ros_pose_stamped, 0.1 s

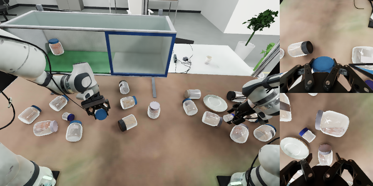R 367 -561 112, 16 29 -94, -91 41 -3, 88. L 347 264 113, -27 -22 -94, -37 92 -11, 73. Camera -144 34 822, 71 -1 -71, 2 -100 3
right_pose: {position: {x: 0.3669, y: -0.5612, z: 0.1123}, orientation: {x: -0.539, y: 0.825, z: 0.077, w: 0.150}}
right_gripper: {position: 0.0878}
left_pose: {position: {x: 0.3472, y: 0.2636, z: 0.1126}, orientation: {x: 0.175, y: -0.968, z: 0.084, w: 0.156}}
left_gripper: {position: 0.0730}

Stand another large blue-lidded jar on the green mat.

left_pose: {position: {x: 0.3540, y: 0.2682, z: 0.1372}, orientation: {x: 0.252, y: -0.934, z: 0.130, w: 0.215}}
left_gripper: {position: 0.0617}
